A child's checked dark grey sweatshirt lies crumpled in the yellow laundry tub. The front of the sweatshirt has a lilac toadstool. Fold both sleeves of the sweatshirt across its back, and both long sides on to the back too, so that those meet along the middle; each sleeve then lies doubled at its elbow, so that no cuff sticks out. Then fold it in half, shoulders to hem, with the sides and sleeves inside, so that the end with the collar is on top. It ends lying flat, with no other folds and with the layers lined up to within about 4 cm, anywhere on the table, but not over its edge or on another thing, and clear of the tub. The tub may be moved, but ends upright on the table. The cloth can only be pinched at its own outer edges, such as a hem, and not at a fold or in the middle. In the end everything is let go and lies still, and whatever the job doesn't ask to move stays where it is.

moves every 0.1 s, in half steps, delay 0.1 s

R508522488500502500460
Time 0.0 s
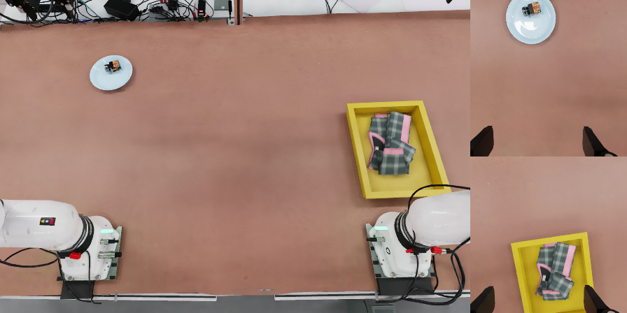C569 R643638403497600498599503487089e633589289 L380641401499600495600501505089e369589289

R516542478500504500460
R530582456502506498460
R542612438504508498462
R548634418504510496478
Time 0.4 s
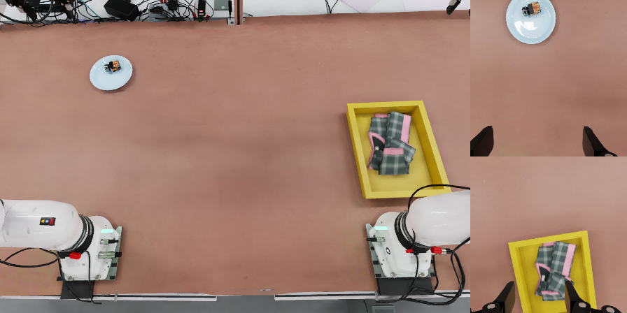C569 R645645402497600496599503486049e633589287 L380641401499600495600501505089e369589289

R550644406506512496487
R546650404506510496500
R542652406508510496500
R538652412508510496500
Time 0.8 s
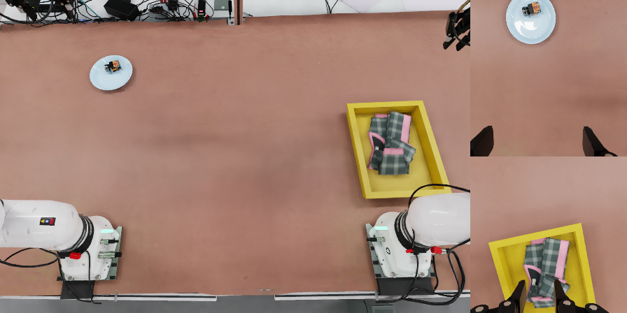C569 R653668393498600496598502481031e634588278 L380641401499600495600501505089e369589289

R536652420508510496500
R532652428506510496500
R530654434506510494500
R528654444506508494500
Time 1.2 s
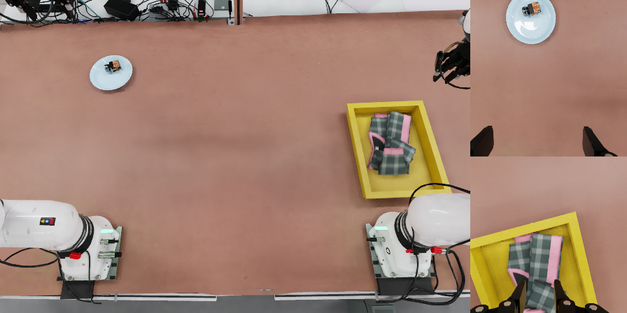C569 R658693383498600497597501476031e634588273 L380641401499600495600501505089e369589289

R526656452506506496500
R522648464504506496500
R522640474502504496500
R520614484
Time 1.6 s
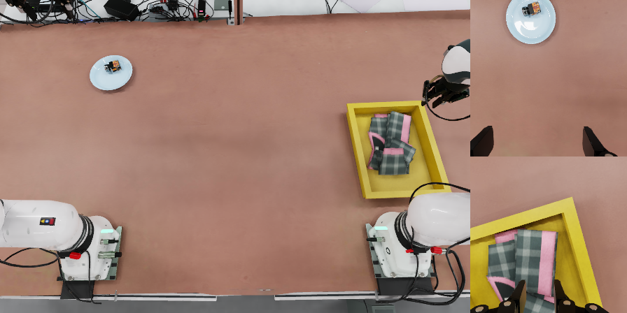C569 R661716375499600499596501473031e635588276 L380641401499600495600501505089e369589289

R518592492
R516554498
R512526502
R510506504
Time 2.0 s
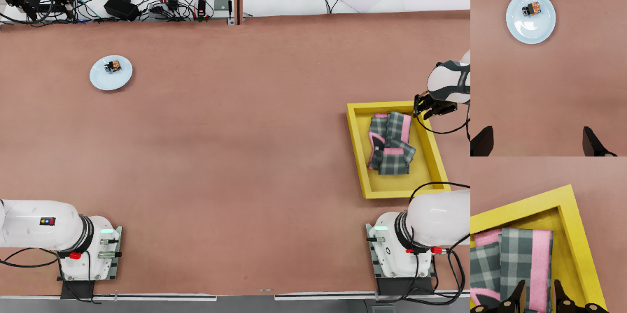C569 R662729373500600498596499472031e636589285 L380641401499600495600501505089e369589289

R508496506
R508494506
R506496504
R504496502
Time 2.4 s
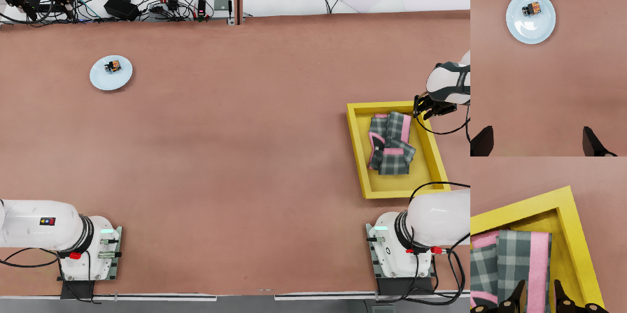C569 R663731373501600499596499472031e636589286 L380641401499600495600501505089e369589289

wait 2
R498498498
R498498498
R498498498
R498498498
R498498498
R498498498
R498498498
R496498498
R496498498
R496498498
R496498498
R496498498
R496500498
hold
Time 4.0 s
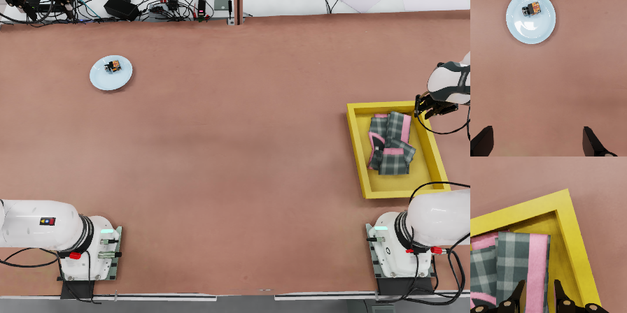C569 R664730374501600500596499473031e636589286 L380641401499600495600501505089e369589289

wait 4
R502512506500502500500
R504524510500504500500
R506550516500506500500
R512576522500508498500
R514604522498508498500
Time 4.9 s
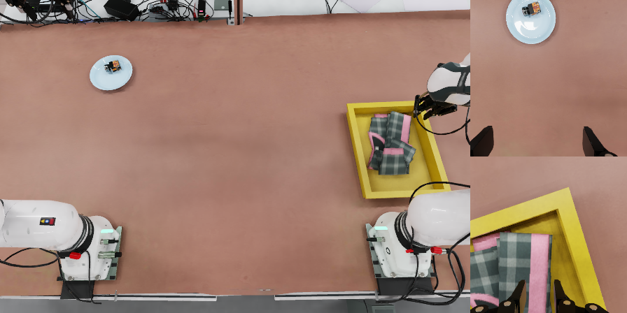C569 R663731374500600501596501471031e636589286 L380641401499600495600501505089e369589289

R514622522496508498500
R512612518494506498500
R510592518494502496500
R508568520
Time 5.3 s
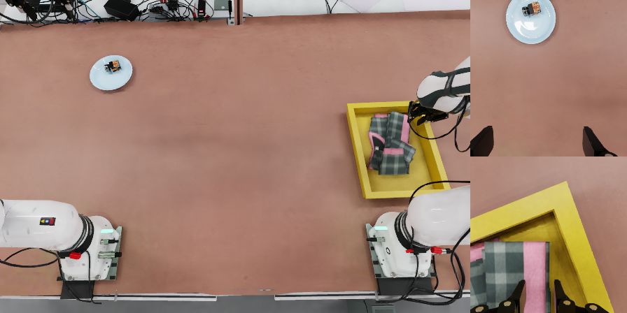C569 R664744374499600502594501466031e637592298 L380641401499600495600501505089e369589289

R506550524
R504538524
R504534522
R504530520
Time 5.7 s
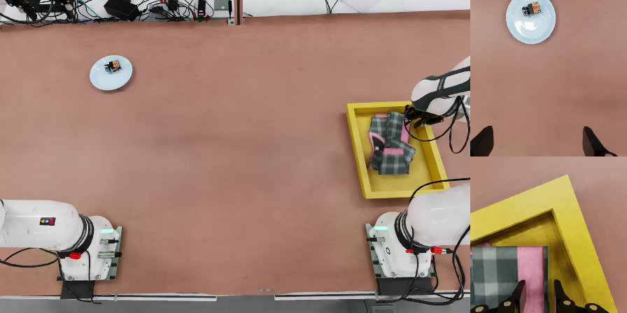C569 R665749374500600501594500466031e638594303 L380641401499600495600501505089e369589289

R504528520
R504526518
R504526518
R504526518
R504526518
